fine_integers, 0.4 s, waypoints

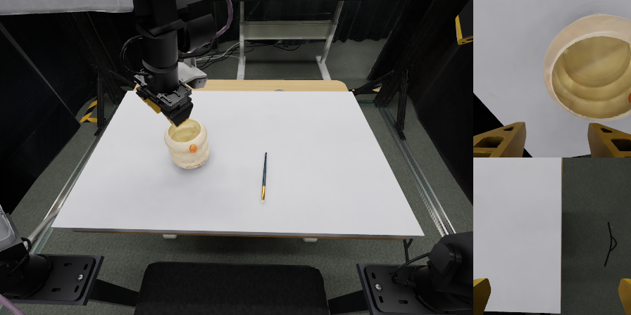R 279 -390 323, 48 1 -88, 2 -100 -1, 94. L 304 142 148, 12 21 -97, -55 -80 -24, 43. Camera -58 -26 463, 61 3 -79, 3 -100 -1
27925,-39016,32305,-30329,-302,-7778,9400,30392,14214,14838,-27737,8605,-817,4288

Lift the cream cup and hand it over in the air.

27927,-39016,32309,-30328,-302,-7781,9400,32853,14379,10088,-27516,8696,-958,4238
